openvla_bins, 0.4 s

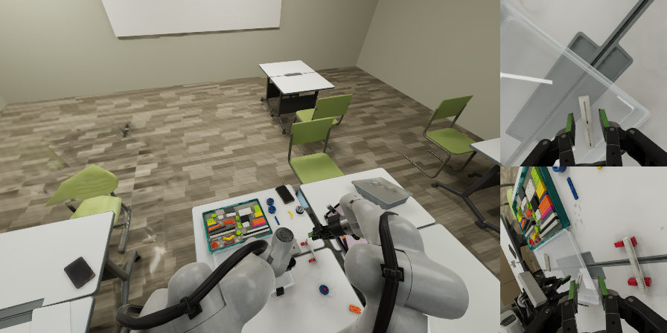R 313 352 1047, -71 46 53, 70 53 48, 34. L 129 500 1034, -1 71 71, 89 33 -32, 39. Camera 1137, 1 -70 -71

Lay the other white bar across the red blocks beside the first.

128 128 128 128 128 128 99 128 138 138 128 128 128 112
